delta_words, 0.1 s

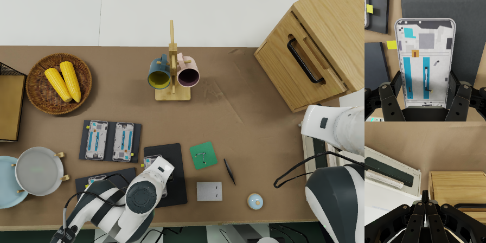R 399 543 76, 29 94 17, -51 0 86, 0. L -80 819 -91, -1 100 2, 99 1 15, 76. Camera 873, 3 99 16, 100 -3 0

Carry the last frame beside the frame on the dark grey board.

R right 0 tipaway 0 close 1 L left 82 up 11 near 41 tipnear 1 ccw 2 close 16
